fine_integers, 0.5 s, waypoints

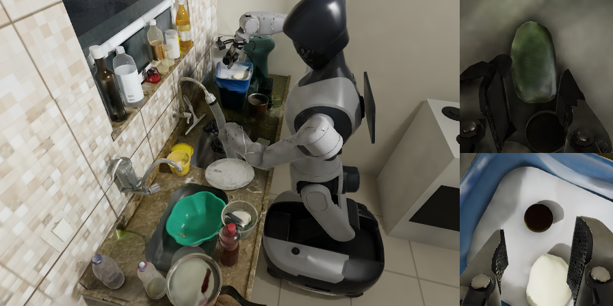R 496 -400 405, 39 27 -88, 57 -83 0, 44. L 502 -128 16, 46 -34 -82, -59 -81 0, 28. Camera 136 983 1129, 17 -69 -71, -97 -25 1
49631,-40042,40488,-27828,-8625,-7072,4355,50204,-12828,1627,26934,-8735,8410,2818

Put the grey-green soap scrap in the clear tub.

49639,-40037,40510,-27816,-8633,-7083,4446,50028,-12346,7605,27384,-8868,7554,0
